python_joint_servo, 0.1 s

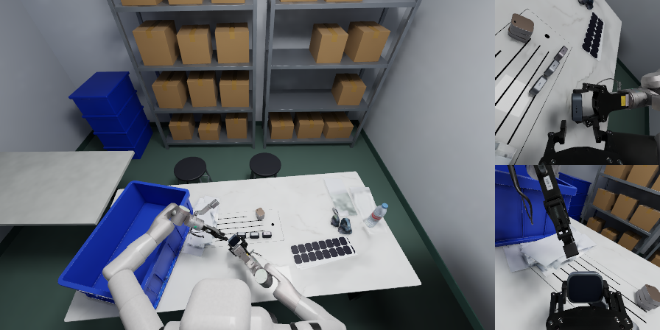R joints 9 33 -51 -114 15 20 -14, 432 8 142, 79 55 -25, 61 -74 29, 57. L joints -82 46 91 -76 -79 51 -52, 446 66 187, -12 -76 -63, -73 -37 58, 45. Camera -48 -69 1257, 68 0 -73, -1 -100 -1
right.servo_j([0.165, 0.576, -0.897, -1.987, 0.266, 0.356, -0.252])
right.gripper.move(0.057)
left.servo_j([-1.423, 0.803, 1.589, -1.335, -1.370, 0.886, -0.900])
left.gripper.move(0.045)

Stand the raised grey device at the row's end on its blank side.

right.servo_j([0.164, 0.575, -0.895, -1.987, 0.266, 0.354, -0.251])
right.gripper.move(0.046)
left.servo_j([-1.418, 0.795, 1.589, -1.335, -1.378, 0.881, -0.884])
left.gripper.move(0.046)
